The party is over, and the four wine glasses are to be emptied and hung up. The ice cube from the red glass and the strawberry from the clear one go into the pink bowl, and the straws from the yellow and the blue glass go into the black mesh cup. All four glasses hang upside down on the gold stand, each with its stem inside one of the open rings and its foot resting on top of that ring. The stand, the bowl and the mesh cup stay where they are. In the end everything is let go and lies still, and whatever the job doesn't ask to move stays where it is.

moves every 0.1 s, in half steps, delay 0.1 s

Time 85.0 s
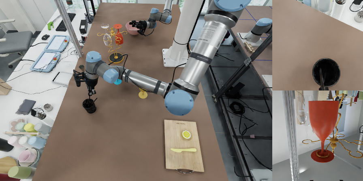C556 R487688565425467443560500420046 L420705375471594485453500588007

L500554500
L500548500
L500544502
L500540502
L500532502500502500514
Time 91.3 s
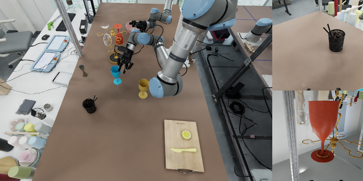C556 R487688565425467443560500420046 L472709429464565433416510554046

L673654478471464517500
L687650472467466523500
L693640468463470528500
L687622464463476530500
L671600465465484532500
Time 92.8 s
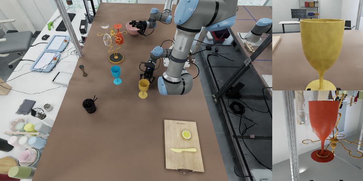C556 R487688565425467443560500420046 L519743422471534410405500530046

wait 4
L497504488
L493510478
L491514468
L488518460
L486518457
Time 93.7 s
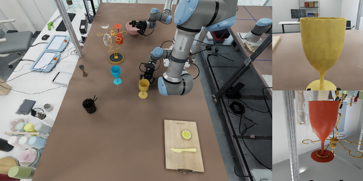C556 R487688565425467443560500420046 L518744420471534410405500531046

L484518455
L486516463
L484512461
L484510461
L482508457
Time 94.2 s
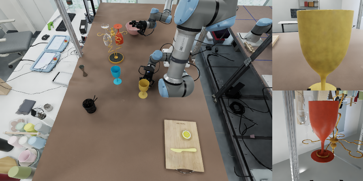C556 R487688565425467443560500420046 L517747414471534410405500531046

L482508453
L482508457
L484504463502500500494
L487502467502500500494
L489500474502498500484
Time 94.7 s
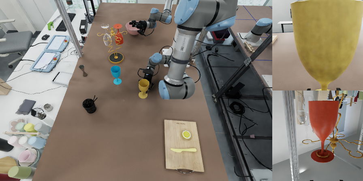C556 R487688565425467443560500420046 L515748408471534410405500531046

L491498480500498502484
L493498486500498502460
L496498490500500502461
L496498494500500502465
L496498496500500500471
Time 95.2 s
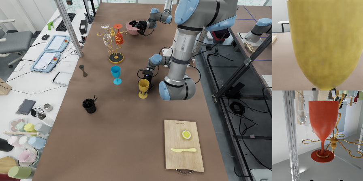C556 R487688565425467443560500420046 L514748406471534410405500530025

L496496498500500500479
L496496498500500500486
L496478498500500500486
L498460498500500500486
L500424498495504488490
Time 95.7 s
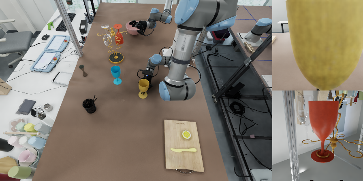C556 R487688565425467443560500420046 L514747405471534410405500531014

L500394498493508476490
L500370500488512464490
L500354500486516457490
L502348500484518451490
L502344498484520449490
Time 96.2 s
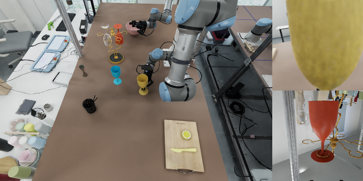C556 R487688565425467443560500420046 L513732406471534410407513535014

L502342498484520449490
L502342498484520449490
L502342498484520449490
L502342500484520449490
L500380500488514460490
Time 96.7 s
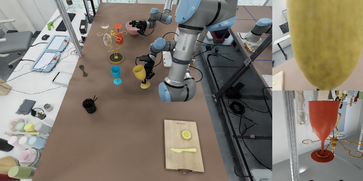C556 R487688565425467443560500420046 L513708405471534410418540541014

L500418500491510474490
L500454500495506484490
L500476500498502492490
L500490500
L500494502
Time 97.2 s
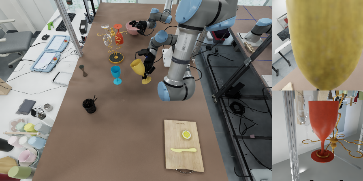C556 R487688565425467443560500420046 L513696405471534411427553544014

L502498502
hold
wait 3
L496504504498504500490
L483506517498516494490
L466508540493532486490
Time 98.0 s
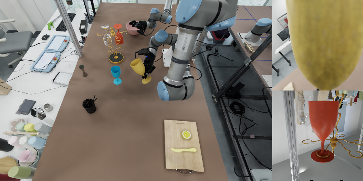C556 R487688565425467443560500420046 L513695405471534410427553543014

L447512568489552476490
L430512601483572469490
L420512634476590465490
L415508668468604463490
L420502698460612466490
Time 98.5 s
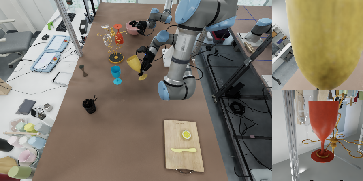C556 R487688565425467443560500420046 L505697416451534419449564558014

L432492723453616470490
L448482738447616478490
L469472746443612486490
L488462741444606494490
L508456726446594502490
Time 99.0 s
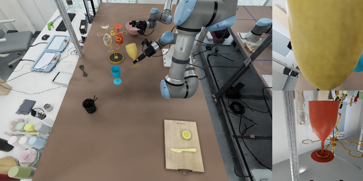C556 R487688565425467443560500420046 L494695449417528452495582557014

L521454699452580508490
L525456665460564510490
L525466621470546509490
L519478579480530507490
L514488545488518505490
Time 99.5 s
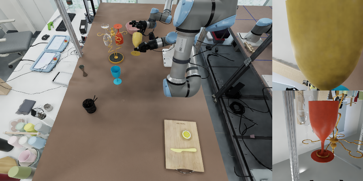C556 R487688565425467443560500420046 L496689477403518483511593535014

L509494526494510502490
L505498514
L504500508
L502502504
hold
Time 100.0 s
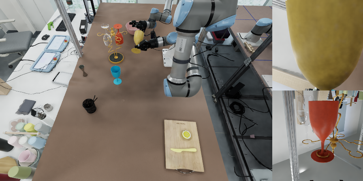C556 R487688565425467443560500420046 L497688481402516488511595531014

hold
hold
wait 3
L498498500498500502490
L490492506488504505490
L481486513474510511490
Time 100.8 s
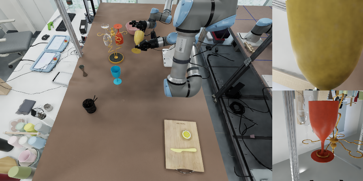C556 R487688565425467443560500420046 L497688481402516488512595530014

L467476525459518520490
L456466536441524527490
L446460546423528535490
L442458559408530542490
L443460569396532549490
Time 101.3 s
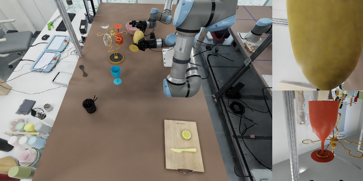C556 R487688565425467443560500420046 L492684486400501497501600502014

L447464576386532555490
L454472584378532559490
L462482588377530563490
L470494589375526567490
L480508587379524569490
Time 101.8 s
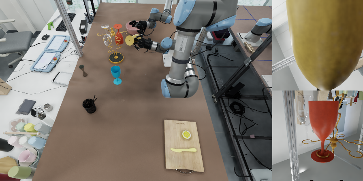C556 R487688565425467443560500420046 L486680497404479518473584452014

L487520581385520569490
L493528572393518567490
L497534562405516562490
L498536552418514554490
L500534540434510545490
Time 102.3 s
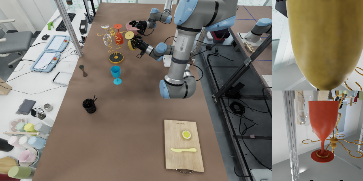C556 R487688565425467443560500420046 L484683510417467545445531422014

L499526528451508534490
L499516516469504523490
L498508508483502513490
L496502502490500506490
hold
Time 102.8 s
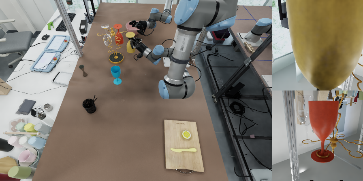C556 R487688565425467443560500420046 L485687514425466557439502421014

L496498498
L496496498
L498496498
L498496498
hold
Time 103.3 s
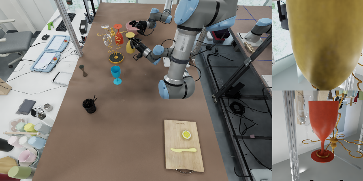C556 R487688565425467443560500420046 L484687514425467557439500420014

hold
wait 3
L490500502
L478500505
L466498507
L458500508
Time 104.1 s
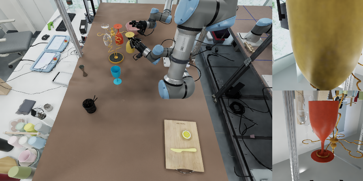C556 R487688565425467443560500420046 L483686514425467557440501420014

L454500510
L452500508
L450500510
L456500508
L456500508
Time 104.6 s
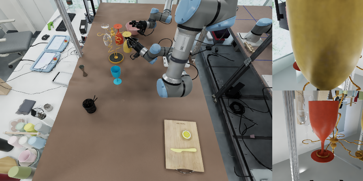C556 R487688565425467443560500420046 L476686515425467557440501420014

L458500506
L460500506
L462502508
L466502511
L471502515
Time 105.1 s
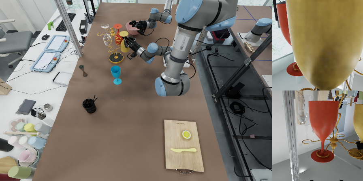C556 R487688565425467443560500420046 L470686516425467557440501420014

L477502517
L481502521
L487502523
L491502522
L499502522
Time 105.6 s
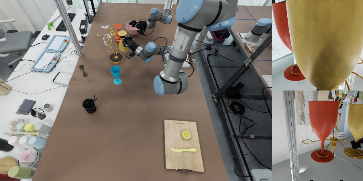C556 R487688565425467443560500420046 L467686518425467557439501420014

L503502522
L509502520
L513504519
L515504517
L517506517
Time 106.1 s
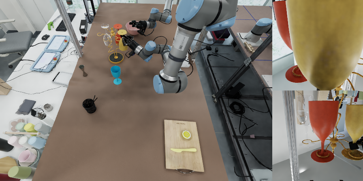C556 R487688565425467443560500420046 L467685521425466557440501420014

L517506515
L517504513
L515504511
L515504511
L515502511
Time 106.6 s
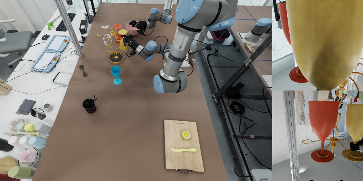C556 R487688565425467443560500420046 L469686522425467557440500420014

L515502511
L515502511
L515502511
L512502509
L512502509
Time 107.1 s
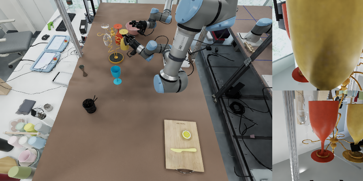C556 R487688565425467443560500420046 L470686523425467557440500420014

L512502509
L512502509
L512502509
L512504509
L510502510
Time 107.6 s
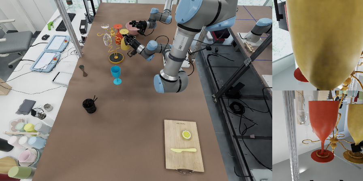C556 R487688565425467443560500420046 L471686524425467557440500420014

L508504508
L508506508
L506508506
L506510506
L506510504
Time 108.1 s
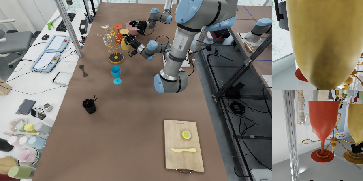C556 R487688565425467443560500420046 L472686524425466557440500420014

L506510504
L504508504
L504506504
L504506504
L504506504
L504506504
L504504504
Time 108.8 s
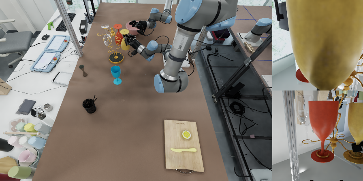C556 R487688565425467443560500420046 L472687524425467557440500420014

L502502504
hold
hold
hold
hold
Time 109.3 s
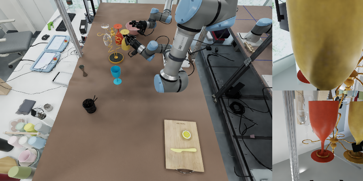C556 R487688565425467443560500420046 L472687525425467557439500420014

hold
L500500498500500502514
L500502498500500500510
L500504498500500500532
L500506498500500500532
L500506498500500500531
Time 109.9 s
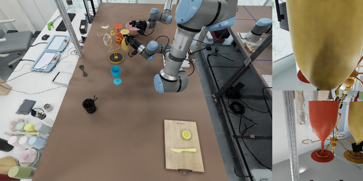C556 R487688565425467443560500420046 L472687525425466557439500420020

L500504498500500500520
L500504498500500500514
hold
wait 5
L504502498504500498500
L511508487514500489500
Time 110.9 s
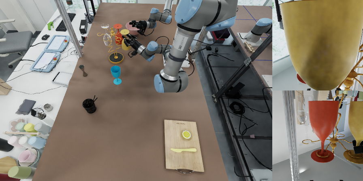C556 R487688565425467443560500420046 L472688525425466557439500420046

L527518471529502477500
L542530452546502462500
L557540433564502449500
L571552419579500439500
L580560406589500432500
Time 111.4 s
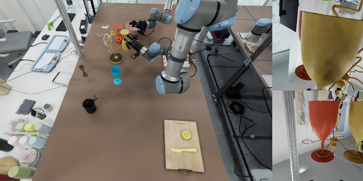C556 R487688565425467443560500420046 L477692520421468552440522423046

L584566400595498430500
L586568398595496432500
L580564404587494436500
L568556417576494447500
L553542438558494459500
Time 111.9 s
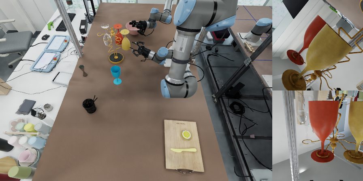C556 R487688565425467443560500420046 L489701505410477538458572445046

L534528458539496474500
L521514477523498485500
L511506487512500491500
L506502496506500496500
hold
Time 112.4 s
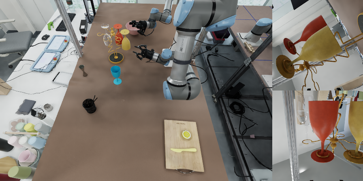C556 R487688565425467443560500420046 L494706499407483532470587460046

hold
hold
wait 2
L496498496504498500500
L487500485514494495500
L474504465530490491500
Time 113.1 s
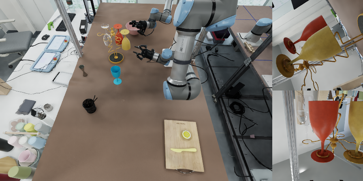C556 R487688565425467443560500420046 L494706499407483531471587461046

L457510440551482486500
L440520415571476481500
L427530391591470478500
L422544371611466473500
L420558359627462472500
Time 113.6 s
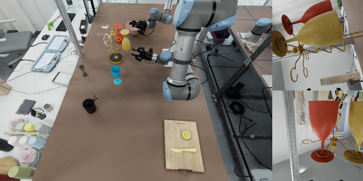C556 R487688565425467443560500420046 L488708490403484518481597485046

L421574351639458472500
L425588349647456474500
L432600355653454475500
L438610367653454477500
L447616380651454481500
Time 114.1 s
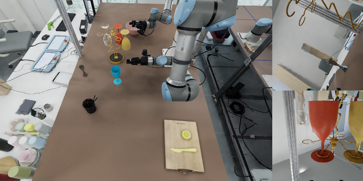C556 R487688565425467443560500420046 L477718468401497489491585552046

L456618398645456484500
L464614415635458484500
L471604433622462487500
L478592449606466487500
L482574463586472490500
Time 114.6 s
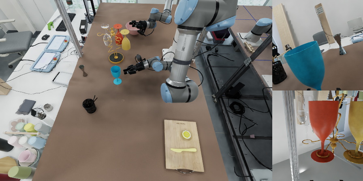C556 R487688565425467443560500420046 L472735454406522473480530593046

L487554475562478493500
L491534482540486496500
L493518488522492499500
L494508490510496500500
L494504492
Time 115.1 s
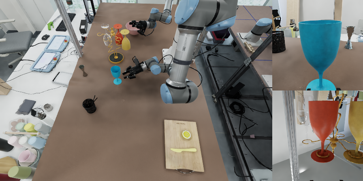C556 R487688565425467443560500420046 L470743450410534472471501596046

L494502492
L494500494
L496500496
hold
hold
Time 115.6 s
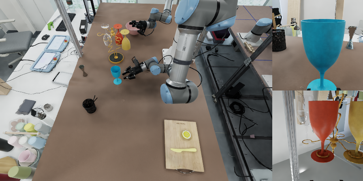C556 R487688565425467443560500420046 L470744449410534472470500595046

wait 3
L490504498
L480508495
L470514491
L462516490
L460518490
L457520488
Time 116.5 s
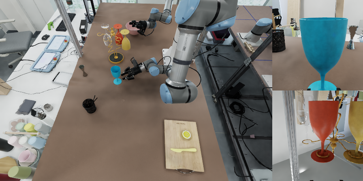C556 R487688565425467443560500420046 L466745448410534472471500596046

L464516492
L462514490
L462512490
L457510488
L455510488
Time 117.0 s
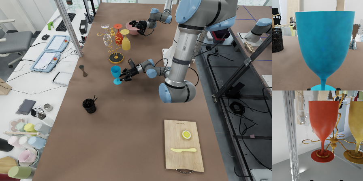C556 R487688565425467443560500420046 L460747447410534472471500596046

L459508488
L464506490502500500494
L470504491502500500494
L476502495502500500484
L482500497502500500484
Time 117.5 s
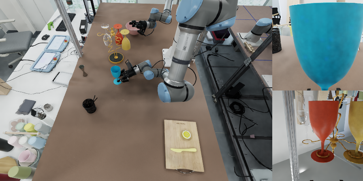C556 R487688565425467443560500420046 L455748445410534472471500596045

L488500499502500500460
L492500498500500500460
L496500500500500500464
L498500500500500500470
L498498500500498500478
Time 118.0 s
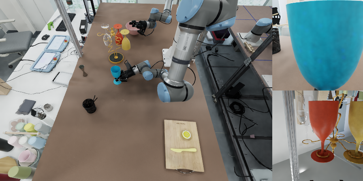C556 R487688565425467443560500420046 L453748444410534472471500596017

L498498500502498500488
L500480500502498500488
L500460502502500500488
L500424502486506495490
L500396500472512491490
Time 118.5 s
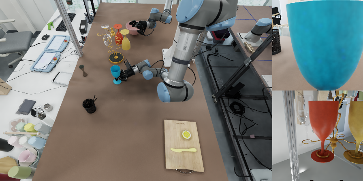C556 R487688565425467443560500420046 L453746445410534472470500595012

L500374500457516486490
L502360500449520484490
L502352498443522482490
L502348498441522483490
L502384498455518486490
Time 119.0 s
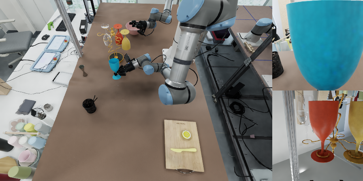C556 R487688565425467443560500420046 L453728445410534472478522595012

L502420498470512489490
L502454500482506495490
L500476500492504496490
L500488500
L500494500
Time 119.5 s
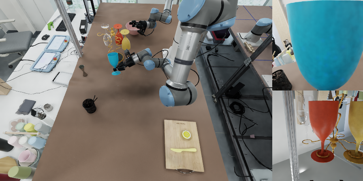C556 R487688565425467443560500420046 L453716445410534472486537592012

hold
hold
hold
hold
hold
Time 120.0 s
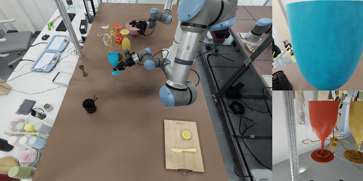C556 R487688565425467443560500420046 L453716445410534472486538592012

L500500498496500502490
L496490490484500505490
L491474482466502507490
L487456475442504511490
L483434473419506514490
L481414477397508516490
L481394487375510519490
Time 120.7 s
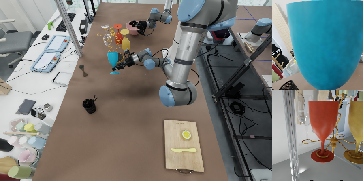C556 R487688565425467443560500420046 L451711441409524467485555582012

L484380505357510520490
L489372526341512521490
L494372554329510519490
L502378584319510520490
L509394614315510520490
